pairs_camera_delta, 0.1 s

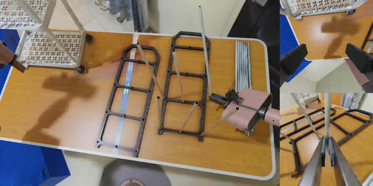R 264 17 703, -59 -26 76, 69 -65 32, 7. L -450 -92 686, 11 34 93, 97 16 -17, 78. Camera 797, -10 -34 -93

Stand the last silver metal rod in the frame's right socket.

R: position x=-23 y=-17 z=+7 rotation rx=+7.2 ry=-7.2 rz=-4.4 grip=-7
